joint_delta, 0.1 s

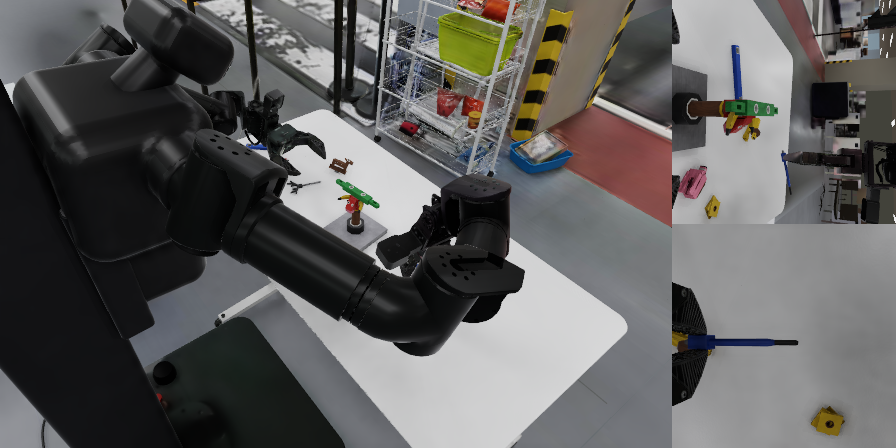R joints -65 -64 76 -94 30 -52 56, 392 -247 105, 1 24 -97, 11 97 24, 11. L joints -37 58 -67 -76 54 -27 -55, 436 157 138, 17 -96 -23, -98 -17 1, 94. Camera -163 -689 924, 45 57 -69, 79 -61 1

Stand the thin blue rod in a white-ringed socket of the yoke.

R485548514549258581602489
